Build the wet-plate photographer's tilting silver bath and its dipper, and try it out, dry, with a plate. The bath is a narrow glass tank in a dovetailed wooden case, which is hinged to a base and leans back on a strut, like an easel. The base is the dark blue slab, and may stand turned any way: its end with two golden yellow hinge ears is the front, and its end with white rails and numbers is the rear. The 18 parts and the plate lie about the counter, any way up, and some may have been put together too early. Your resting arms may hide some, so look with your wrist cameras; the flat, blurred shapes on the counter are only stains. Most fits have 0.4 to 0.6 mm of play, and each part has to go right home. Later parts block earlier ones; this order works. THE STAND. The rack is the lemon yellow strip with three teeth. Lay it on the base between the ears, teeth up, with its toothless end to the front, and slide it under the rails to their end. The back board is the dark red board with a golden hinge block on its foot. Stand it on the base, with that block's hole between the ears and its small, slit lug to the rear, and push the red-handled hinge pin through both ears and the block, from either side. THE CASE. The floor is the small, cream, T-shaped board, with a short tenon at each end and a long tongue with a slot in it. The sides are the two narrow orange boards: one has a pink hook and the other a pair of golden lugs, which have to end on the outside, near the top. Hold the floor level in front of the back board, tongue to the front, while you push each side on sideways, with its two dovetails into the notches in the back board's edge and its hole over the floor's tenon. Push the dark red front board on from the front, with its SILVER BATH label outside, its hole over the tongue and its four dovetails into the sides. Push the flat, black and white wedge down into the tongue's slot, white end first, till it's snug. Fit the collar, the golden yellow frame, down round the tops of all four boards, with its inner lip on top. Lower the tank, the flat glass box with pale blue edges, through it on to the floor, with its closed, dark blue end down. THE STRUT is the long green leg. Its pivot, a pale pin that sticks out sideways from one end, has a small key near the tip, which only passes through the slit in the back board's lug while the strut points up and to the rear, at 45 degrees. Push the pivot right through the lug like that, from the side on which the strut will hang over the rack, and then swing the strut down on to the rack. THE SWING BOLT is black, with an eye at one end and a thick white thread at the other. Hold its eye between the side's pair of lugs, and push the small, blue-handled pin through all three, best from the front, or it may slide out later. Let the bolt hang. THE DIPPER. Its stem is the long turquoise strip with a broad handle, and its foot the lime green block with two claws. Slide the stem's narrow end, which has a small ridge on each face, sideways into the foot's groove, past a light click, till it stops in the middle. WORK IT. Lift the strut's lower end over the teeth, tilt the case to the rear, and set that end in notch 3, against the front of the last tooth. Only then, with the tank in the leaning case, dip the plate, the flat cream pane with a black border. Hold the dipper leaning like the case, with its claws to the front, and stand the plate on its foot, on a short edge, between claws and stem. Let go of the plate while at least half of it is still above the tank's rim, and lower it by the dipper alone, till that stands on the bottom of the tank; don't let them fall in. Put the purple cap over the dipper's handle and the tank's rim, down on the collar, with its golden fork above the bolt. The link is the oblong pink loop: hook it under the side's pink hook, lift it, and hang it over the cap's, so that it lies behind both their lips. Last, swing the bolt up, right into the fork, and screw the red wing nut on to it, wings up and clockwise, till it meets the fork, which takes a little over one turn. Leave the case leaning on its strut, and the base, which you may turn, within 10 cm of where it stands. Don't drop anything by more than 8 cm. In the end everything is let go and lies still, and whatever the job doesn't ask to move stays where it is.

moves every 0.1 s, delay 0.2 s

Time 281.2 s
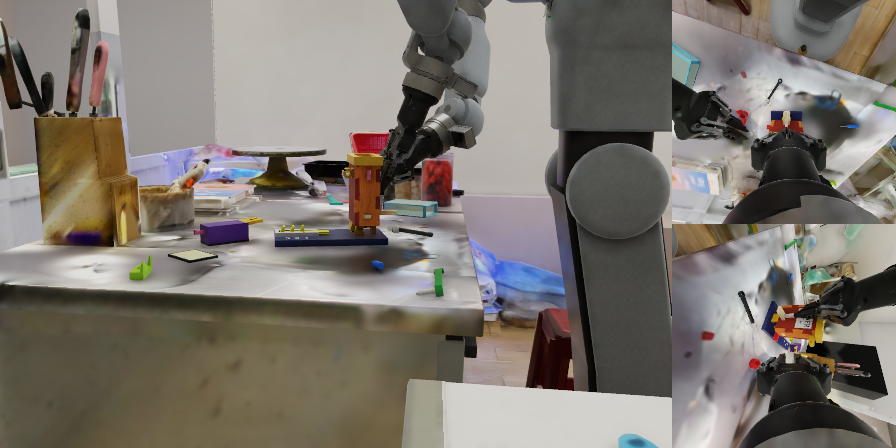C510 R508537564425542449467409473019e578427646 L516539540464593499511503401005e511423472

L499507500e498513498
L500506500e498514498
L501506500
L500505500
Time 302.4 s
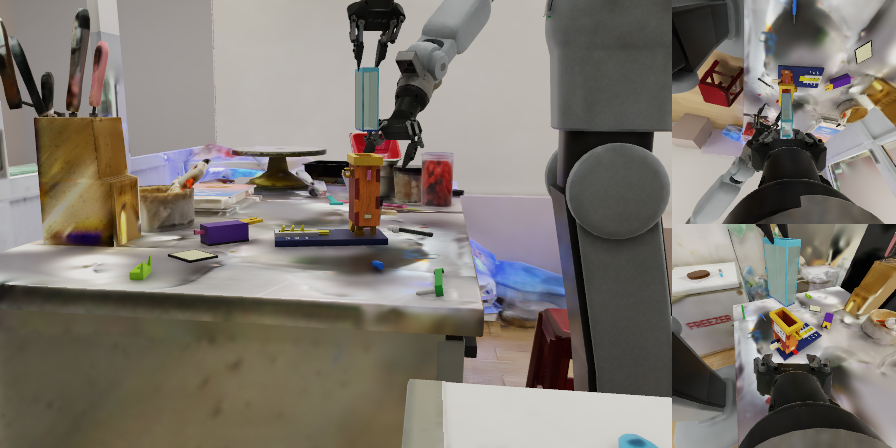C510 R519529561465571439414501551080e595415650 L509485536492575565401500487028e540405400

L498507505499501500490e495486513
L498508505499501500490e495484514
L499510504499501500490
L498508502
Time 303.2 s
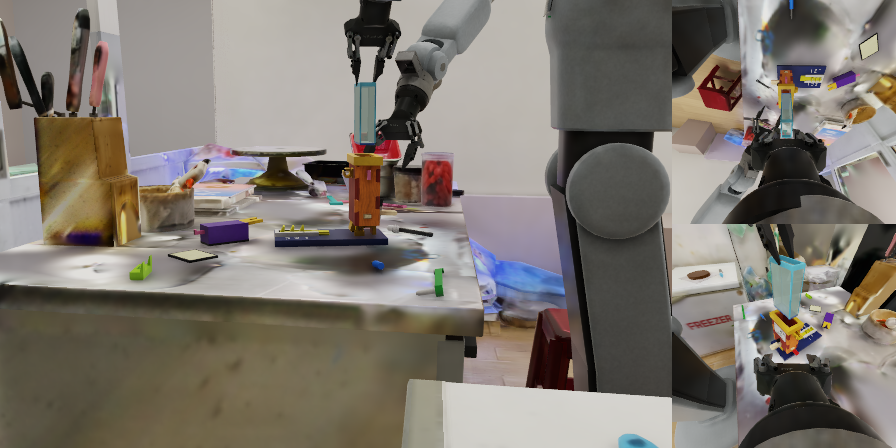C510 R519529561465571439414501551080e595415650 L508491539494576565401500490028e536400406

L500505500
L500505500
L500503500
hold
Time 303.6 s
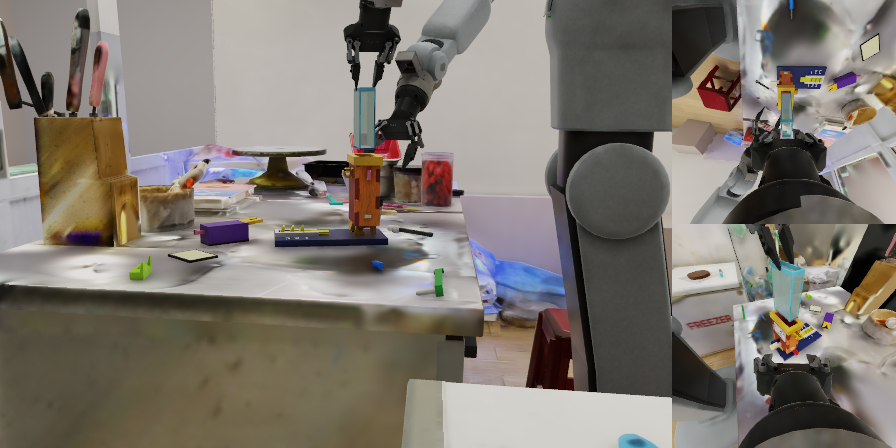C510 R519529561465571439414501551080e595415650 L508492539494576564401500490028e536399407

hold
hold
L500503501
L501506502
L501506502
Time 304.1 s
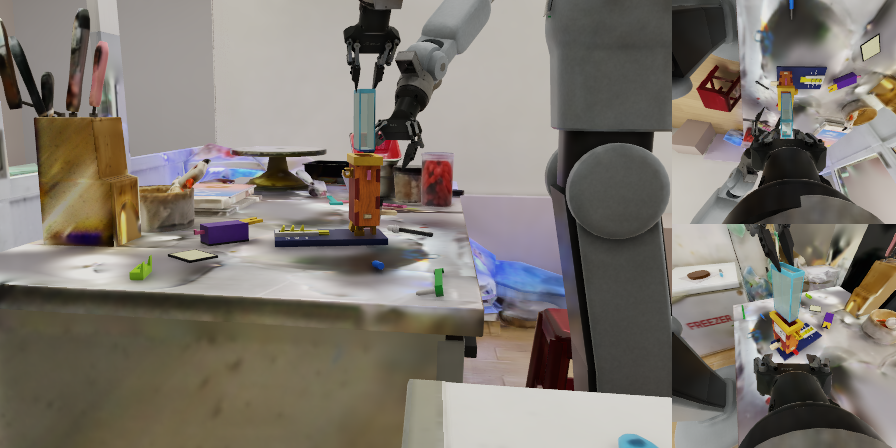C510 R519529561465571439414501551080e595415650 L508493539494576564401500490028e536399408

L501504501
L500503500
L500503500
L500503500
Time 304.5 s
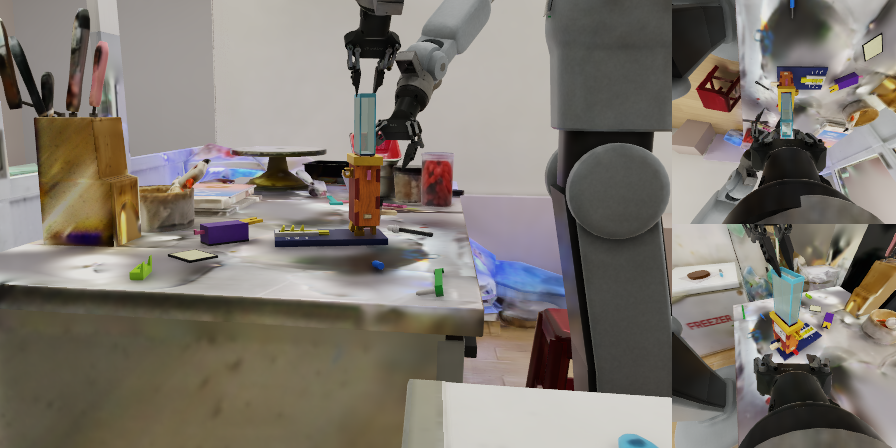C510 R519529561465571439414501551080e595415650 L508495540494576564401500490028e535400409

L500502500
L500502500
L500504500
L500506500
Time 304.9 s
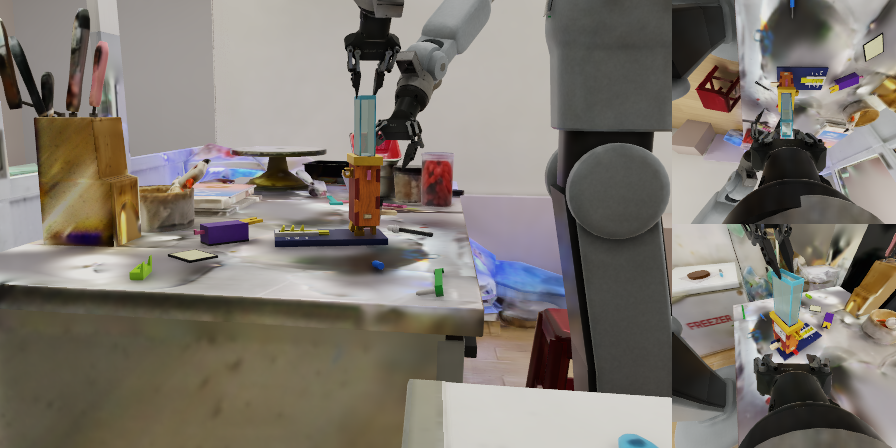C510 R519529561465571439414501551080e595415650 L508496540494576564401500490028e534400409

L500506500
L500506500
L500506500
L500507499
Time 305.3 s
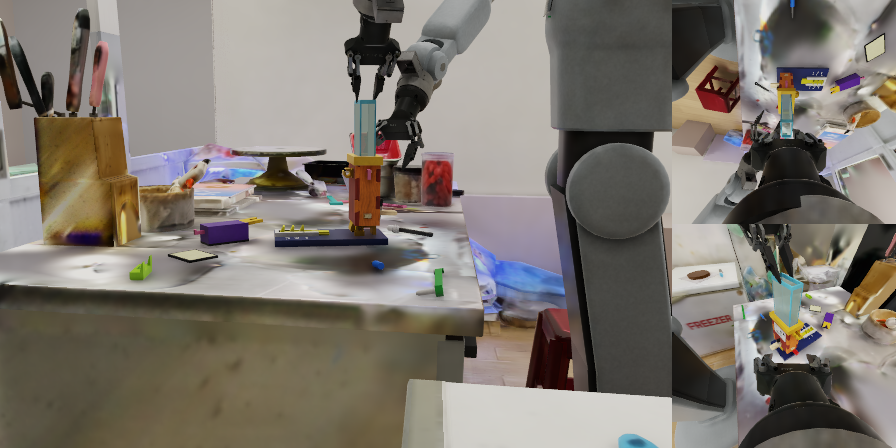C510 R519529561465571439414501551080e595415650 L509498540494576564401500490028e534401409

L499506499
L499506500e498498504
L499506500
L500506500
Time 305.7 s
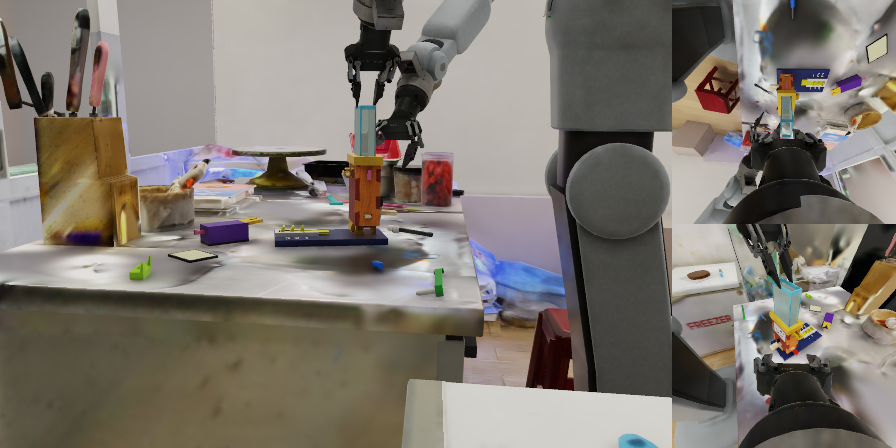C510 R519529561465571439414501551080e595415650 L509500540494576564400500490028e533402410

L500506500
L500506500
L500506500
L499507500
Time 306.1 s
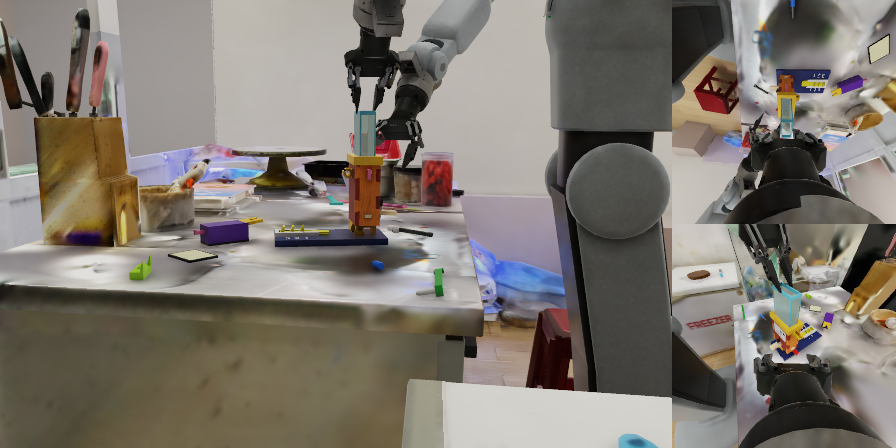C510 R519529561465571439414501551080e595415650 L509503540494576564401500490028e532402411

L499507499
L500507499
L500506500
L500506500
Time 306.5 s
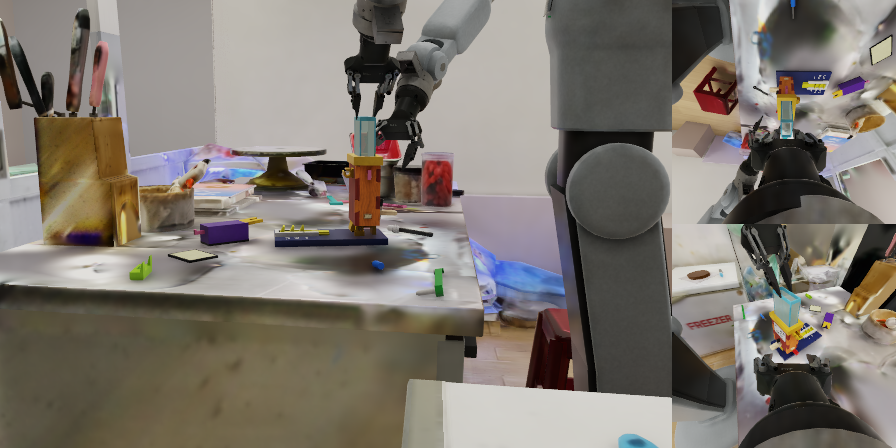C510 R519529561465571439414501551080e595415650 L509505540494576564401500490028e531403412

L499506500
L499506500
L500507500
L500507499
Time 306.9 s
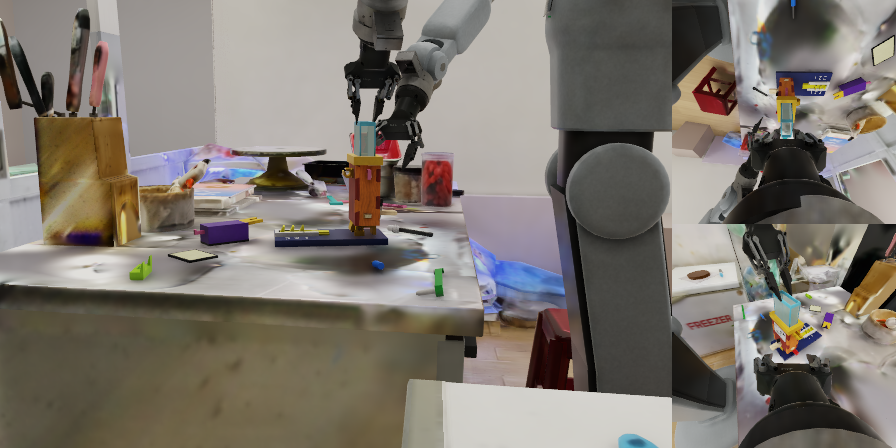C510 R519529561465571439414501551080e595415650 L508507540494576564401500490028e530404412

L500506499
L499506500
L499506500
L500507500
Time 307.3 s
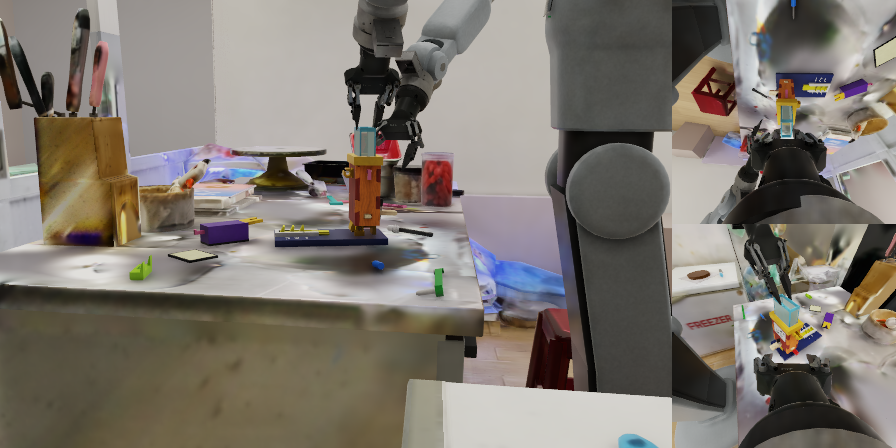C510 R519529561465571439414501551080e595415650 L509510540494576564401500490028e529405413

L500506500
L500506500
L499506500
L500507499
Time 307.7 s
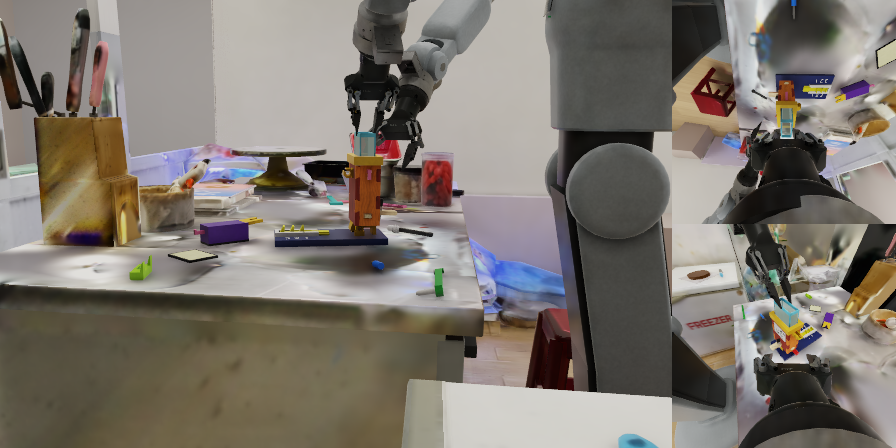C510 R519529561465571439414501551080e595415650 L508512540494576564401500490028e528406413

L500506499
L500506500
L499507500
L500507500
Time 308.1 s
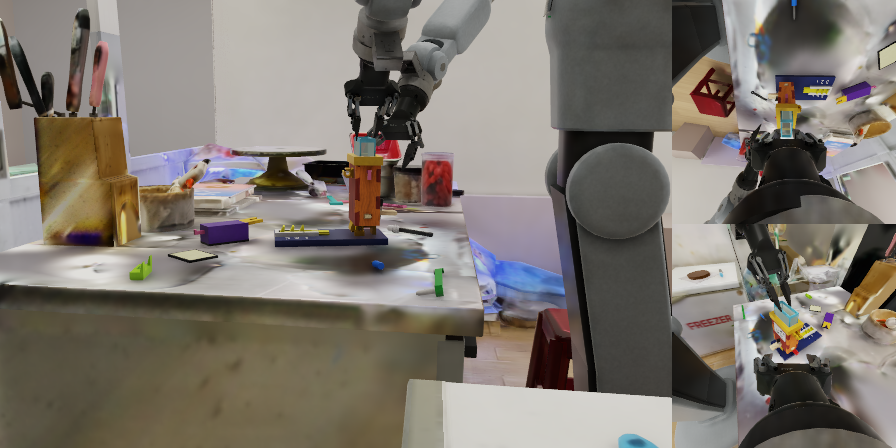C510 R519529561465571439414501551080e595415650 L509514540494576564401500490028e527407414

L500506500
L500506500
L500507499
L500507499
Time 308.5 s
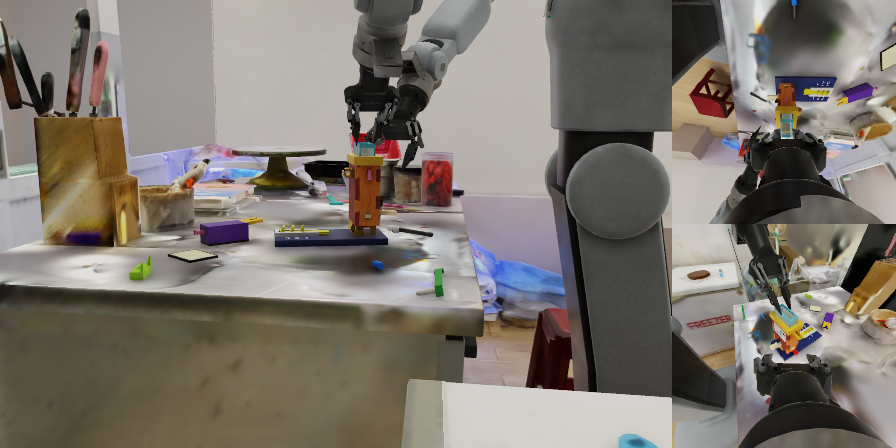C510 R519529561465571439414501551080e595415650 L508517540494576564401500490028e526408415

L500507500
L500506500
L500505499
L500503499
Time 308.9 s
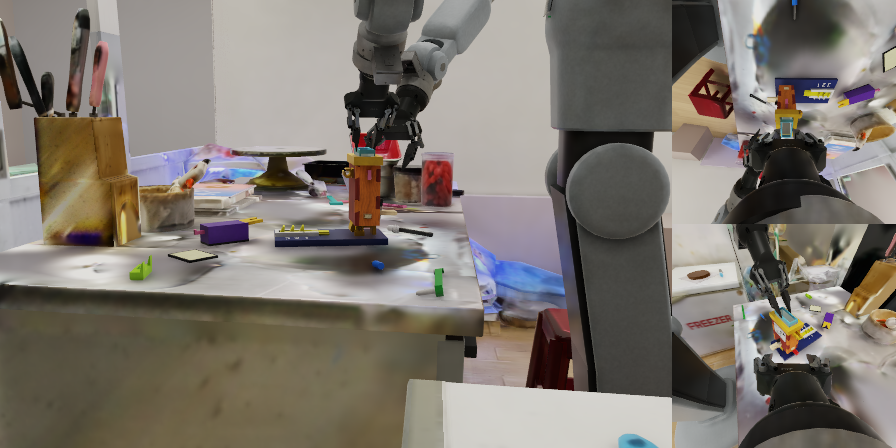C510 R519529561465571439414501551080e595415650 L508519540494576564401500490028e525409416

hold
hold
hold
R502489500505494502460 L500501500499501500514
R503477499510487503460 L500500500500501500513
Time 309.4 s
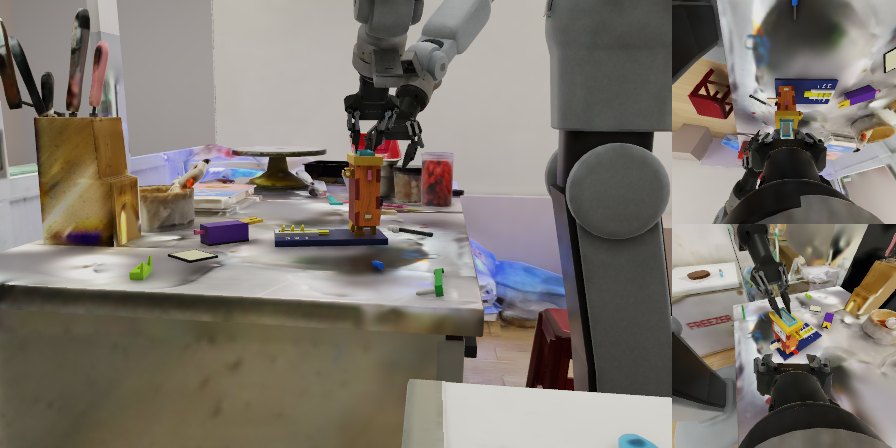C510 R519529561465571439414501551080e595413649 L508520540494576564401500490028e525409416

R502471495511484504460 L500500499500500500511
R501475496511484504470
R503480496511484504481 L501494496
R503482495510483504491 L501489492
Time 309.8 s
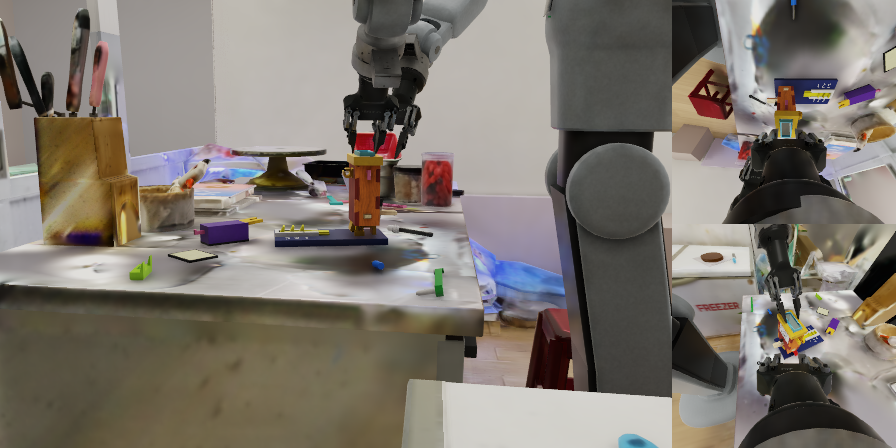C510 R520521561474579444406492532030e595406646 L508520540494576564400500490039e526409415

R505485494510483503500 L501479487
R504488495510483502500 L503474483
R504493496509482502500e486486487 L503478486502496496500
R503495496509482502500e485489488 L503487489504491492500
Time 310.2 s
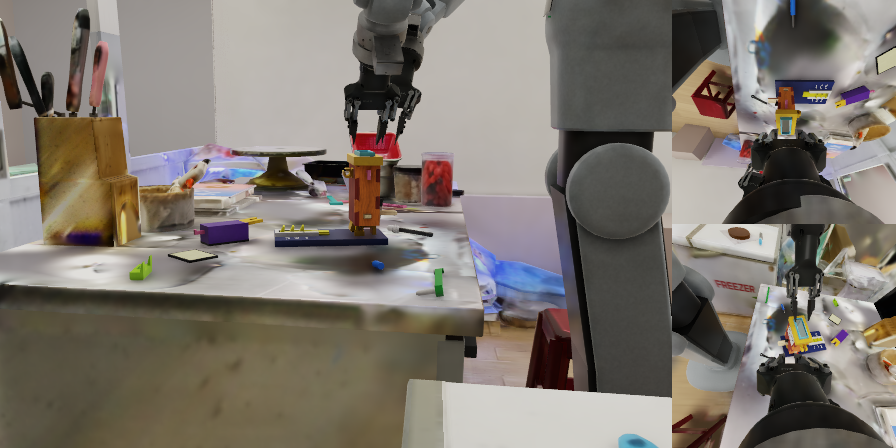C510 R523515559484586451401485507021e590397641 L509512535494576564400500490039e530407410

R504499495508483501500 L502494490504488489500
R505502494507482501500 L502496492505488488500
R506507496507482501500 L501497492505488488484
R506510496507482500500 L501499491505487488484
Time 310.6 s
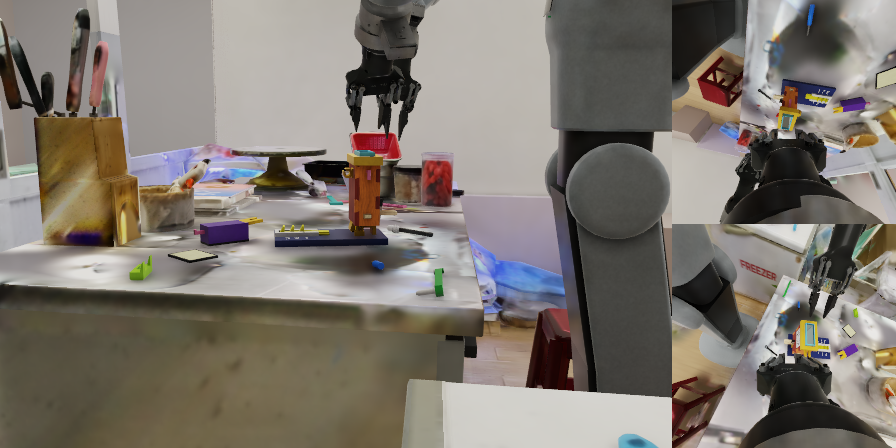C510 R524515557495591459404484476021e581392634 L509508530495572569405518473038e538409400

R507513495507482499500 L502500491505487488488
R506516495506482499500 L503500491505487488500
R506519495505481499500 L502500491505487488500
R506522496505481498500 L502500491505487488500
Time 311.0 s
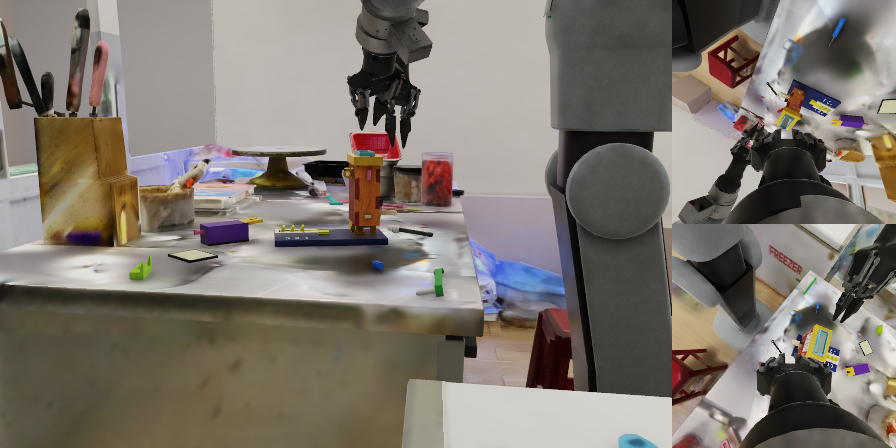C510 R527520556505595468414488450021e571390626 L510508526493568573417537458024e543414394

R506525496505482498500 L501501491504486488500
R505528496505482498500e469516482 L501501491504486488500
R506532495504481497500e468521482 L502501491505487488500
R506534495503481496500 L501502491505487488500
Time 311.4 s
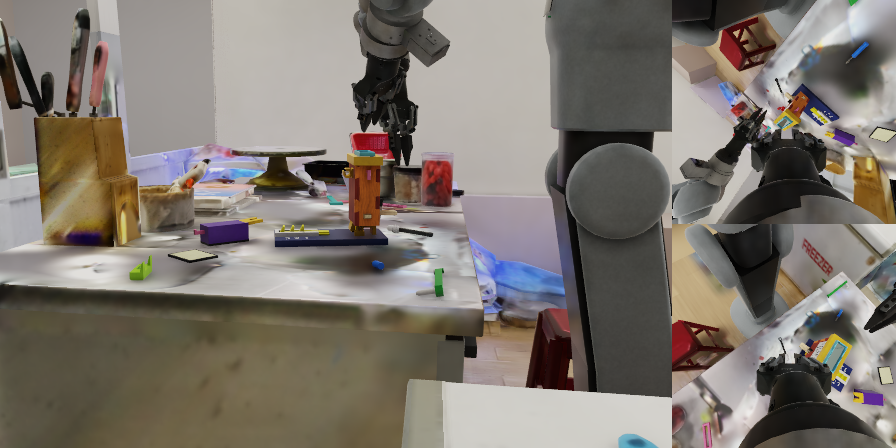C510 R529531555515596478431494428021e559395618 L510508523490565575436553445024e548418389

R505536496503482496500 L501502491504487489500
R504537497502483496500 L501502492504488489500
R503526497501489497500 L502501495503492493500
R501511498501497499500e494514501 L500502493503491493500
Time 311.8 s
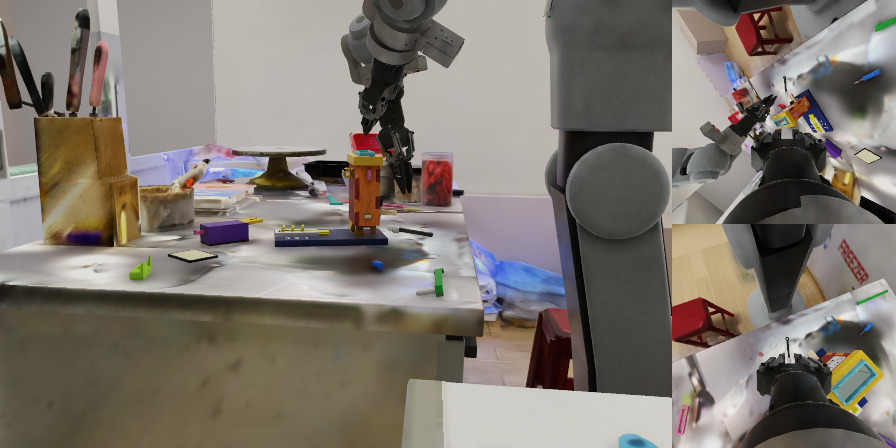C510 R531543553524596486450500414021e549402613 L510509519488563577454565439024e553422385

R499502500e501508507 L501502492504488489500
L501504490504486488500
L501504490504486489500
L502505489503486488500
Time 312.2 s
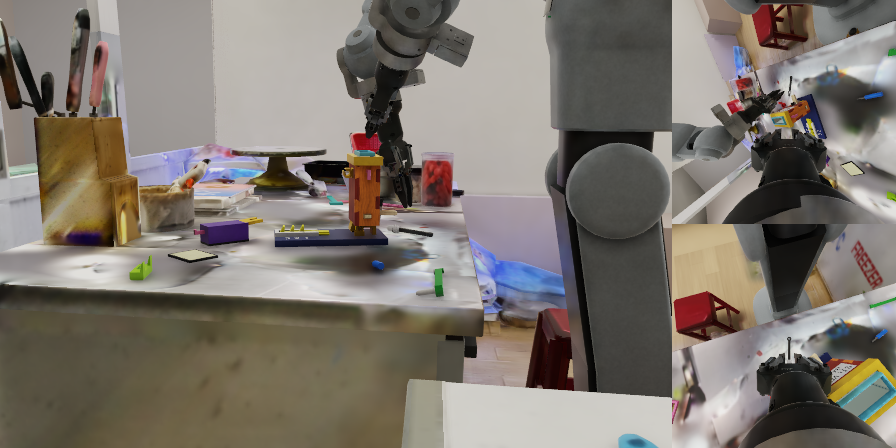C510 R531546553525596487452501412021e546407611 L510510516483561577474573437024e558426381

L502505489503486488500
L501505489502486488500
L501506488502486488500
Re502505506 L500506488501486489500
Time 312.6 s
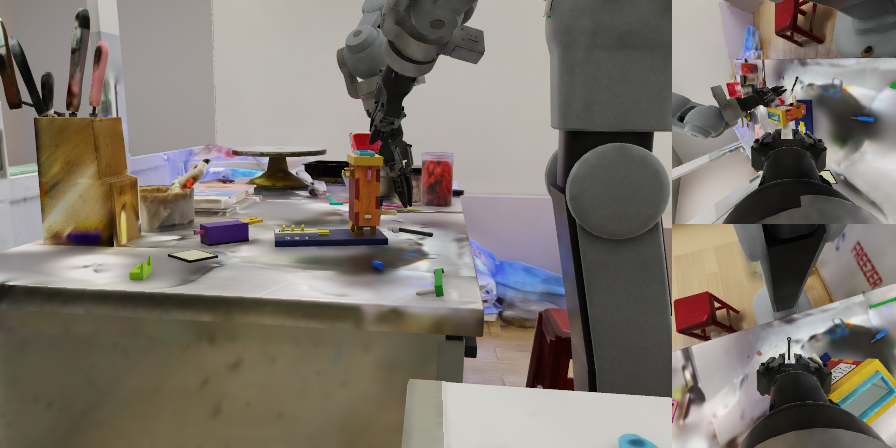C510 R531546553525596487452501412021e546407612 L510513510478562575505578437024e565430378

Re502505506 L501507487501486488500
L501507488500487488500
L500509486499486488500
L500509486498486489500
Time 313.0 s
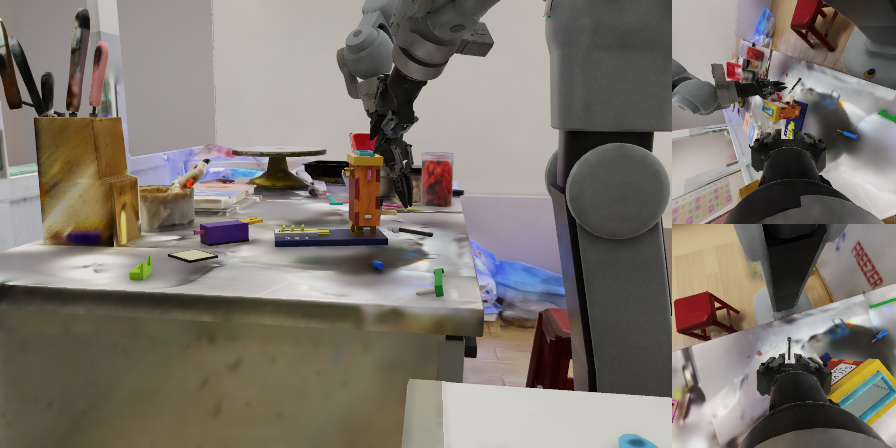C510 R531546553525596487452501412021e546408613 L511517504474567570532574441024e570432376

L500509486497486489500
L500510486496486489500
L500510486496487489500
L500511486496487489500
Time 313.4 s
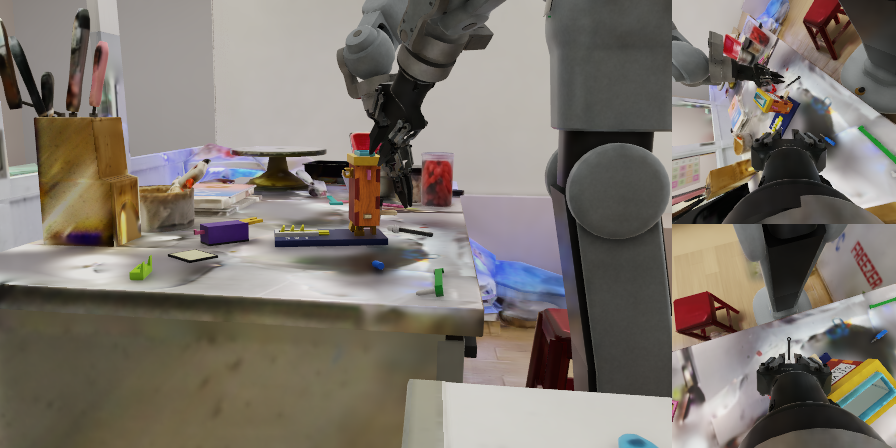C510 R531546553525596487452501412021e546408613 L511522498473575561557563447024e569432376

L498512486495486490500
L498513486495486490500
Re501504504 L500514486495487489500
Re501504505 L499514486494486489500
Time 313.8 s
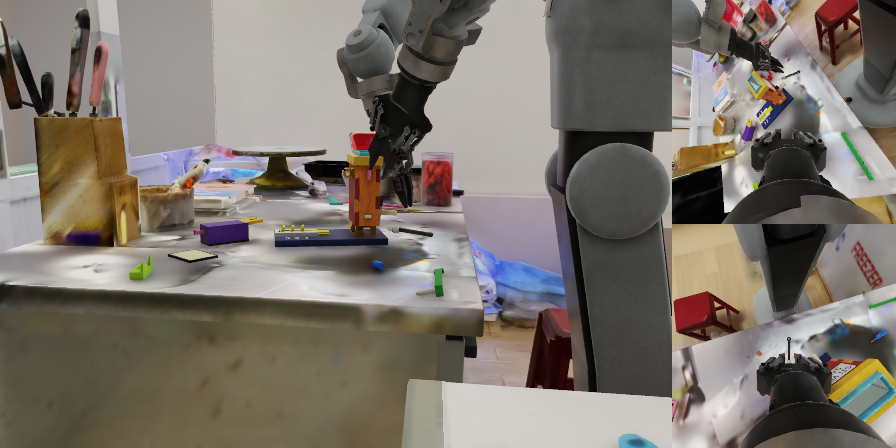C510 R531546553525596487452501412021e547408613 L512527492475583550576549457024e564430378

L497514487494486490500
L497514488495486491500
L497514488495485491500
L498514489495485490500
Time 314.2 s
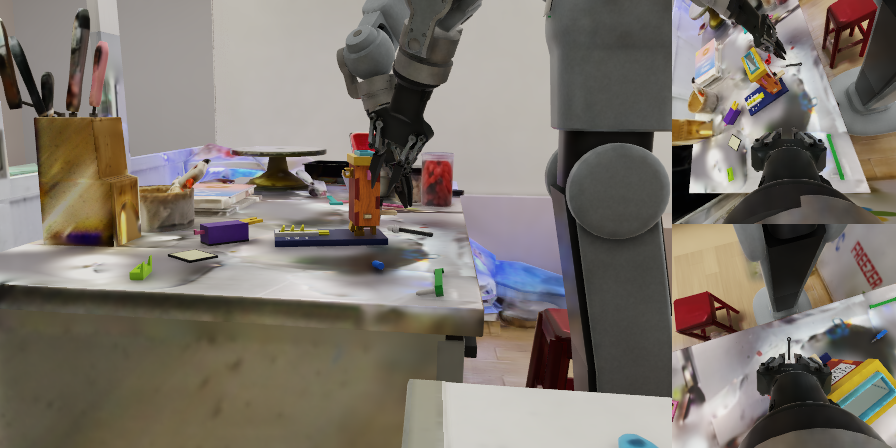C510 R531546553525596487452501412021e547409614 L512533487479589539589534469024e558427382

L497514490496486490500
L496514491496485491500
L496513492496485492500e480489515
L497508496498491495500e485486512
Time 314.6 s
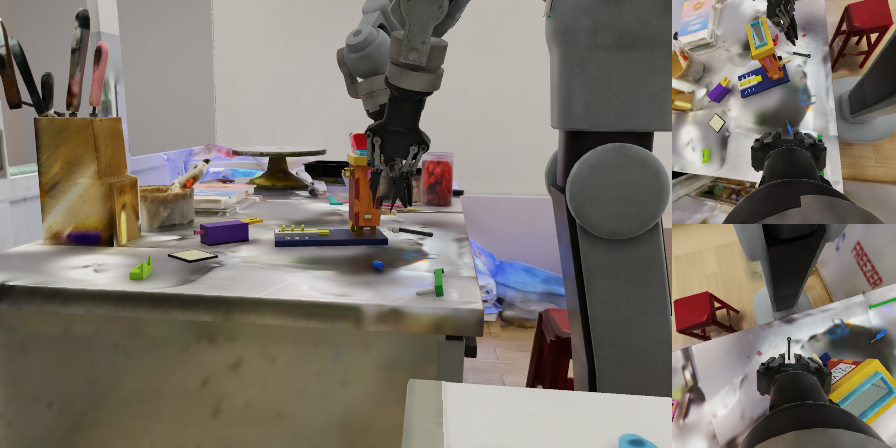C510 R531546553525596487452501412021e547409614 L512539483486594530598518489024e550424386

L495507494498492496500
L498508495498490495500
L497508495498491495500e486485514
L497505495498495497500
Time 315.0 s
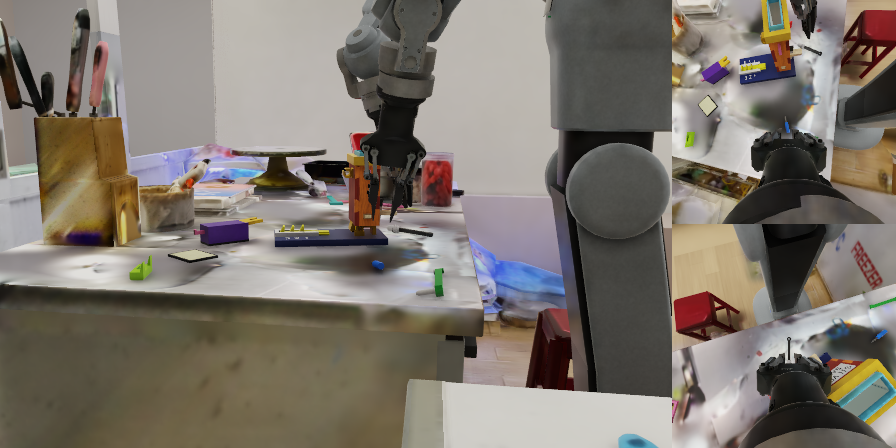C510 R531546553525596487452501412021e547409614 L512542482490596526600509503024e545421390

L496503497499495498500
L498504498499494497500e491489510
L498505498499494497500e489485514
L496504497499494498500
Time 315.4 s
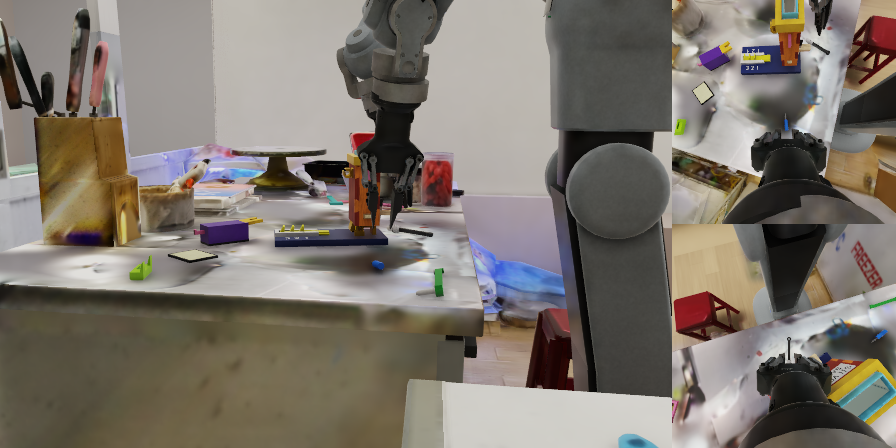C510 R531546553525596487452501412021e547409614 L513544481494597523599504512024e541417394

L497505497499494497500
L498503498499496498500e492487512
L497501499e494486511
L497500498
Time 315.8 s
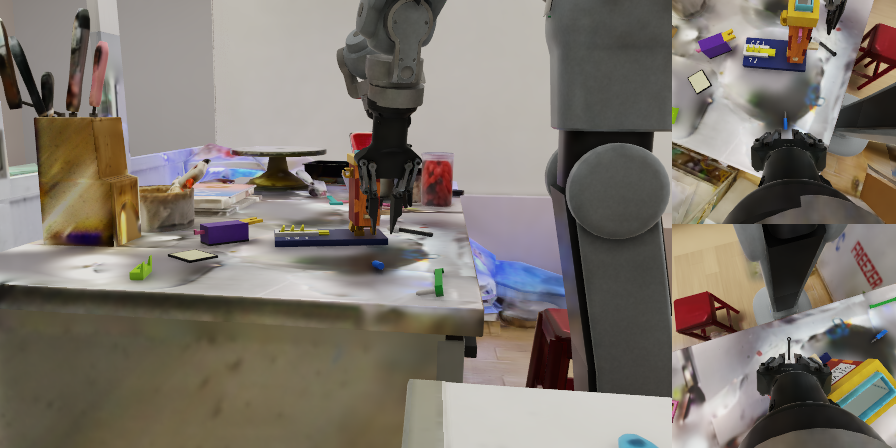C510 R531546553525596487452501412021e547409614 L512546481496597522598500519024e538414398

hold
hold
hold
hold
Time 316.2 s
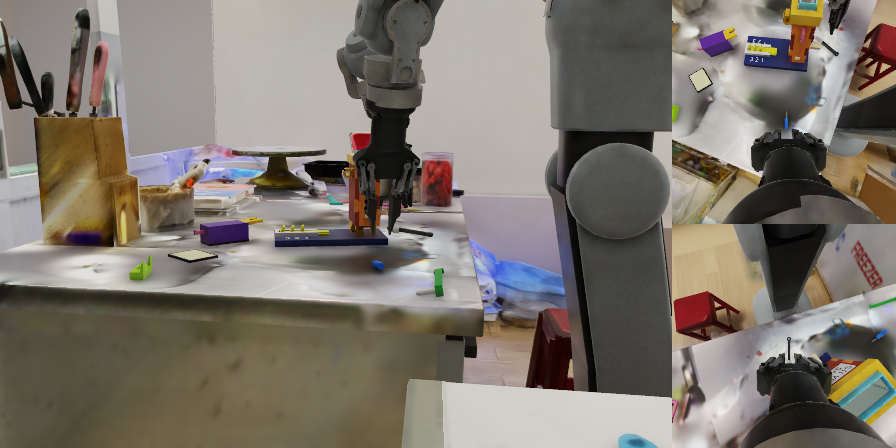C510 R531546553525596487452501412021e546410614 L512546480495598522598500519024e536412401

R502510498 L500510501
R504518497 L500518503
R505515497 L502515502e486494518
R504512498 L500511502e486488521
R502513498 L499512500
R504513498e497513502 L500513500
